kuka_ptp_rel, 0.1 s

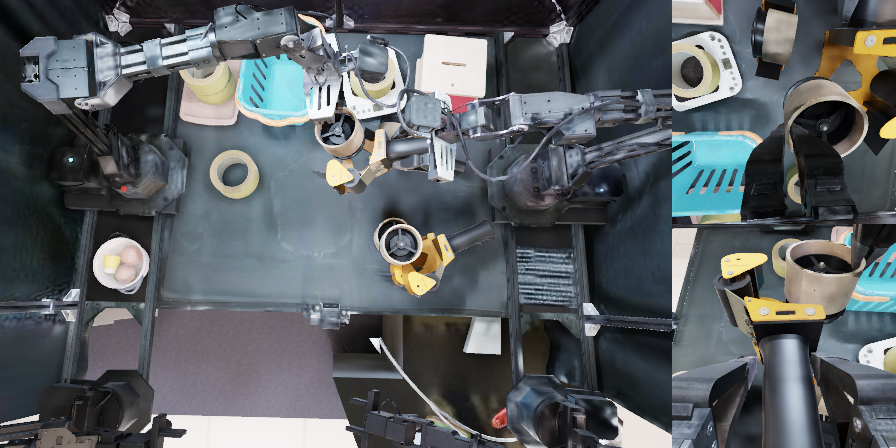R joints 2 -30 34 -3 40 5, -11 -114 263, 0 70 -72, 100 0 0, 45. L joints 12 10 -15 -7 76 11, 72 -1 264, -5 -34 -94, -100 -1 5, 4. Camera -280 -4 959, 18 0 -98, 3 -100 0

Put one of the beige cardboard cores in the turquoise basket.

R: GRIP(34.5)
L: PTP_REL {A1 -0.20, A2 -0.06, A3 -0.27, A4 0.52, A5 0.37, A6 -0.43}
L: GRIP(0.0)
